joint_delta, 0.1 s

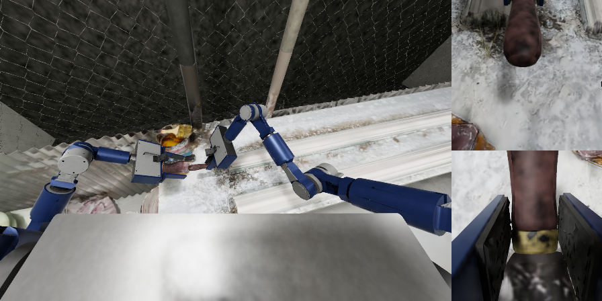R joints -51 109 66 -65 30 98 -68, 448 78 151, -12 47 -87, 97 25 0, 25. L joints -92 -64 111 -135 -57 80 29, 416 187 189, 19 -74 -65, -97 -26 0, 86. Torso joints 646. Base. Camera 118 2 720, 58 0 -81, 0 -100 0

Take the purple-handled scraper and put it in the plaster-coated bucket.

R502506499504497500506475 B500500500
